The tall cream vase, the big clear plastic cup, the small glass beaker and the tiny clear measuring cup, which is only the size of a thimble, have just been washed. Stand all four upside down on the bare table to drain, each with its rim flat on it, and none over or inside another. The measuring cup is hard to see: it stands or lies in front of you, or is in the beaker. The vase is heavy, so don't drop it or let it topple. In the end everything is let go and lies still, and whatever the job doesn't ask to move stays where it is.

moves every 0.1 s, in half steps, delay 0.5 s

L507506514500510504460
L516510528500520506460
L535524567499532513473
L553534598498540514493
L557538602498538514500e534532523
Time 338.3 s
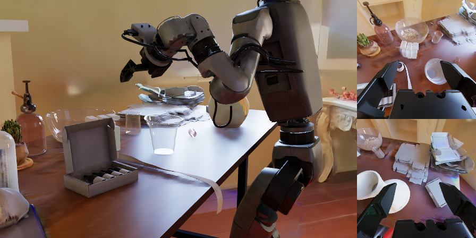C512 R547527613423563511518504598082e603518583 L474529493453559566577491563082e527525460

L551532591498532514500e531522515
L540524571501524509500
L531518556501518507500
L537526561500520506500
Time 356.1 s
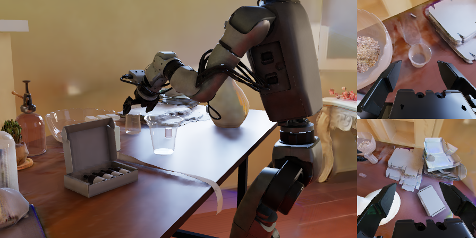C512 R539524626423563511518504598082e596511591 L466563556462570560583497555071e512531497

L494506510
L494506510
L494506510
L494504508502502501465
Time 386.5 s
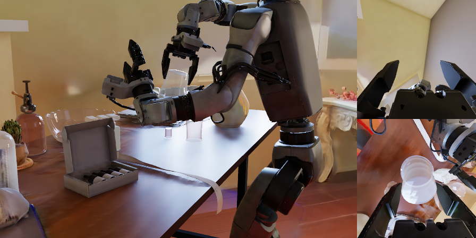C512 R497534519483595473405477477062e533484566 L468510511466425557523434428081e521535477

R501544503507504499490
R500530506
R498518506
R496508509
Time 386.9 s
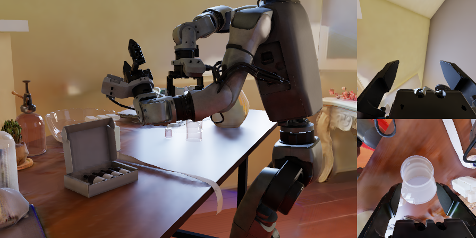C512 R502548513500599488404497473062e531489551 L468510511466425557524435428081e521535477

R497508507
R498506506
R498506506
R498504506
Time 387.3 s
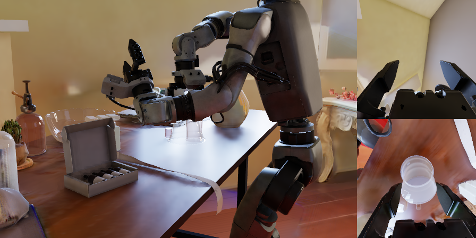C512 R503554512502600491403500474062e532493547 L468510510466425557524435428081e521535477

R500504504
hold
hold
hold
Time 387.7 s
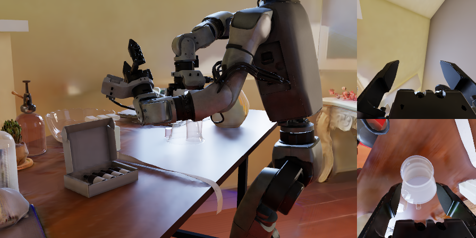C512 R503554513502600492403500474062e532493547 L468510510466425557524435428081e521535477

hold
R500504500
R500510500
R500512500
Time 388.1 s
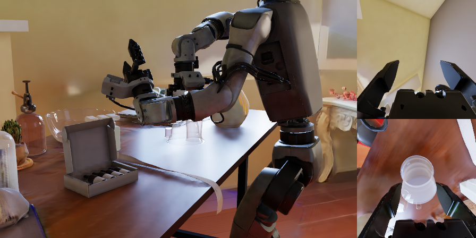C512 R503555513502600492403500475062e532493547 L468510511466425557524435428081e521535477

R501510498
R501508498
R501508498
R499510497
R499510497
R501510498
R500508500
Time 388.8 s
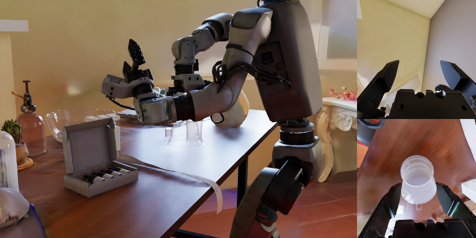C512 R503556513502600492403500475062e532495547 L468510511466425557524435428081e521535477

R501508498
R501508498
R501510498
R501510498
